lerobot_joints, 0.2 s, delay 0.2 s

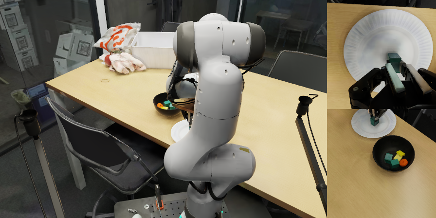R joints -10 -1 1 -146 -2 146 34, 444 -70 49, 0 0 -100, 67 74 0, 26. Camera -515 197 842, 81 -11 -57, -13 -99 -1
{"j1.pos": -10.1, "j2.pos": -0.8, "j3.pos": 1.1, "j4.pos": -146.4, "j5.pos": -1.7, "j6.pos": 146.3, "j7.pos": 33.9, "grip.pos": 29}

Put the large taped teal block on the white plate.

{"j1.pos": -10.4, "j2.pos": -0.4, "j3.pos": 1.6, "j4.pos": -145.9, "j5.pos": -1.4, "j6.pos": 146.0, "j7.pos": 33.2, "grip.pos": 0}
